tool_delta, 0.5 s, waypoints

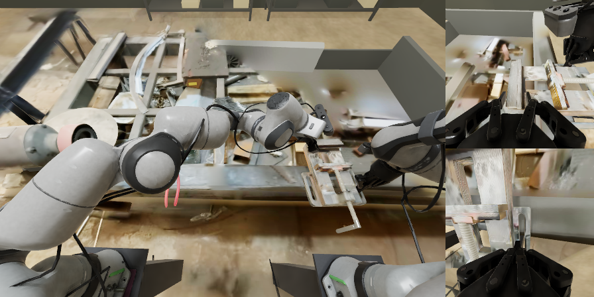R 524 682 221, -13 97 -18, 99 14 2, 1. L 389 647 409, 66 75 2, 4 0 -100, 53. Camera 715, -1 86 52, 100 1 0

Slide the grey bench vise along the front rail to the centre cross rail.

R497497500500501500499 L498498499501500500447
